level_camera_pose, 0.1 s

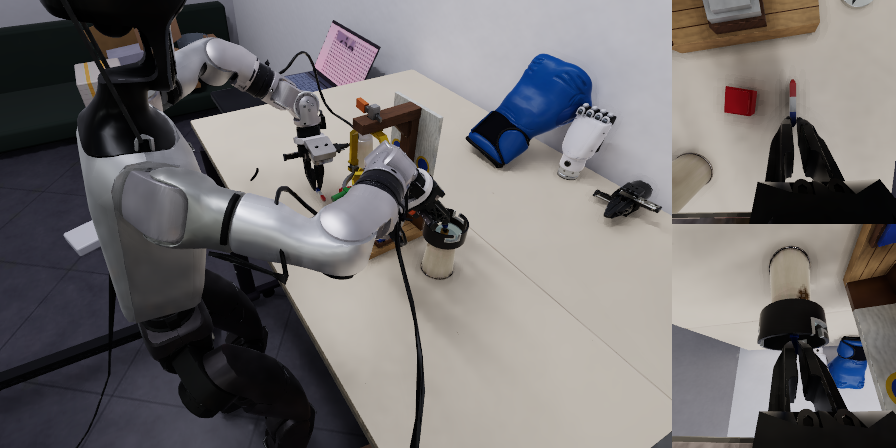R 179 464 553, 61 77 19, -30 -1 96, 6. L -46 545 766, 12 94 -32, -92 -2 -40, 6. Camera 585, 0 65 76, 100 1 0
R545616388561577519470499596006 L489636441512594468408498460006

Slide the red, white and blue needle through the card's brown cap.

R545618388561577519471500596000 L489636441512594468408498460000
